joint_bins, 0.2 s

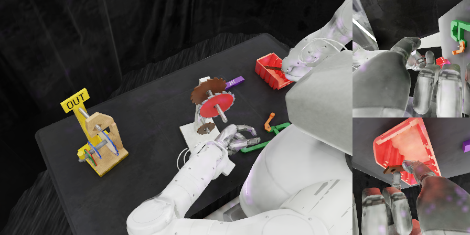R joints 116 -23 -94 92 6 -44 -33, 442 -477 94, 10 -17 -98, -19 96 -19, 13, tips -41 -84 195, -40 -104 195, -24 -78 98, -3 -82 92, 18 -87 80. L joints 59 -37 -13 97 -44 1 9, 278 -106 125, -57 -80 -18, 77 -45 -46, 21, tips -44 77 196, -43 106 195, -25 75 101, -5 78 96, 15 81 86. Camera 65 416 960, 44 -35 -83, -61 -80 1

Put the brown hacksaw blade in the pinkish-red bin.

119 128 130 122 130 126 130 0 128 128 128 128 128 128 128 128 128 128 128 128 128 128 128 128 128 128 128 128 128 128 62 128 128 128 128 128 128 128 128 128 128 128 128 128 128 128
